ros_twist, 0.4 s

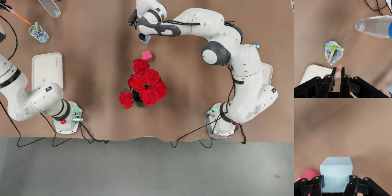R 535 5 93, 0 -1 -100, 89 -45 0, 50. L 590 840 287, 2 -37 -93, 61 -73 31, 15. Camera -158 -11 1122, 23 0 -97, 1 -100 0

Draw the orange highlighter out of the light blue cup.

right_twist: {linear: {x: 0.001, y: 0.000, z: -0.058}, angular: {x: 0.00, y: 0.01, z: 0.00}}
right_gripper: {position: 0.010}
left_twist: {linear: {x: -0.019, y: -0.118, z: -0.009}, angular: {x: -0.04, y: -0.01, z: 0.03}}
left_gripper: {position: 0.000}
